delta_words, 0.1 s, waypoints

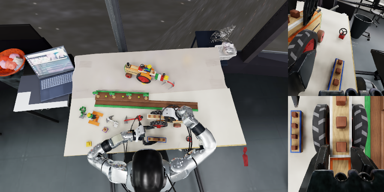R 119 905 216, -53 85 3, 6 0 100, 31. L 44 901 108, 97 22 8, 14 -25 -96, 82. Camera 1031, -2 93 37, 100 2 0

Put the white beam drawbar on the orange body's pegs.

R right 2 down 7 near 2 tipleft 1 close 13 L left 1 up 1 tipaway 0 open 1
